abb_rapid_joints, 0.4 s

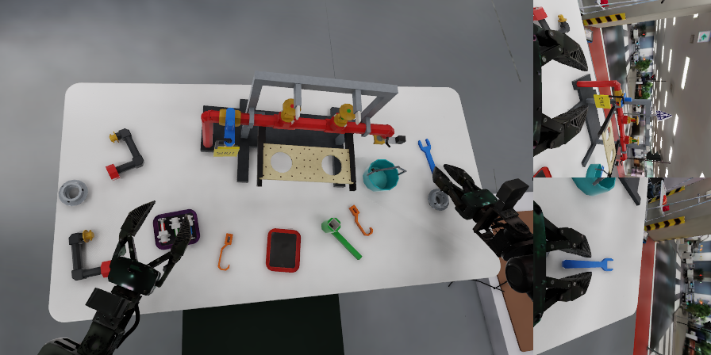R joints -1 -57 20 -78 -55 2 9, 523 -474 33, 85 15 -51, 17 -99 0, 28. L joints 37 64 -8 -113 44 -29 4, 419 268 180, 90 -43 -10, -44 -90 -1, 65. Camera 306 191 850, 24 -17 -95, -7 -98 16
T_ROB_R: MoveAbsJ [-0.7,-56.8,20.4,-77.6,-54.7,1.8,9.2], vmax, fine, tool0;
T_ROB_R: g_MoveTo 28.1;
T_ROB_L: MoveAbsJ [37.3,64.3,-7.6,-113.0,43.5,-28.9,4.4], vmax, fine, tool0;
T_ROB_L: g_MoveTo 64.7;

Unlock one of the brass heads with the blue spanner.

T_ROB_R: MoveAbsJ [-7.6,-52.1,22.9,-71.1,-51.0,3.0,11.5], vmax, fine, tool0;
T_ROB_R: g_MoveTo 29.2;
T_ROB_L: g_MoveTo 65.3;
